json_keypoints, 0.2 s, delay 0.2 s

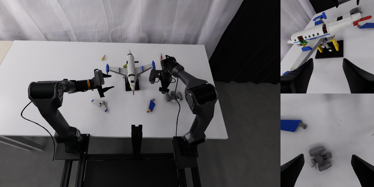R 334 -187 110, 10 -8 -99, 97 -21 12, 97. L 334 139 126, 46 -78 -44, -86 -27 -43, 60. Camera -191 -29 918, 49 -1 -87, 2 -100 2
{"right": {"points": [322.0, -177.1, 229.5, 277.1, -175.0, 103.7, 390.9, -199.4, 117.3]}, "left": {"points": [278.7, 232.5, 178.0, 298.8, 128.6, 108.7, 368.2, 150.3, 142.8]}}

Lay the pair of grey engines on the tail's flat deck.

{"right": {"points": [313.1, -199.7, 198.7, 261.7, -219.0, 76.7, 380.0, -222.7, 85.1]}, "left": {"points": [278.8, 232.6, 177.9, 298.9, 128.7, 108.6, 368.3, 150.3, 142.8]}}
